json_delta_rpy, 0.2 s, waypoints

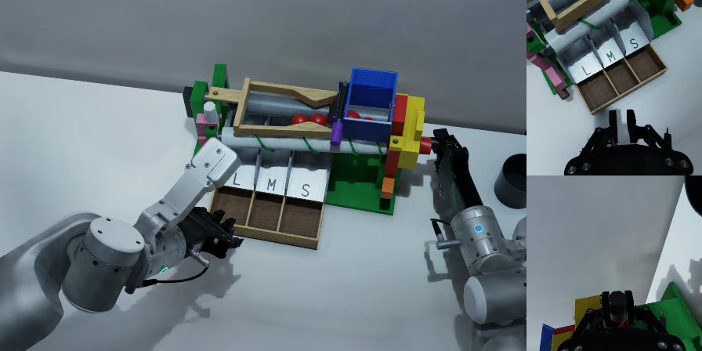R 716 -177 105, 93 31 -17, -17 -4 -99, 17. L 534 108 127, 61 -34 -72, -49 -87 0, 11. Camera 103 -15 1043, 48 8 -87, 15 -99 0

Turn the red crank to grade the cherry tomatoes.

{"right": {"position": {"x": 5.3, "y": -0.2, "z": 9.0}, "rotation": {"roll": 0.1, "pitch": 0.1, "yaw": 0.1}, "grip": 0.17}, "left": {"position": {"x": 0.3, "y": 0.4, "z": -0.5}, "rotation": {"roll": 0.2, "pitch": 0.0, "yaw": 0.2}}}
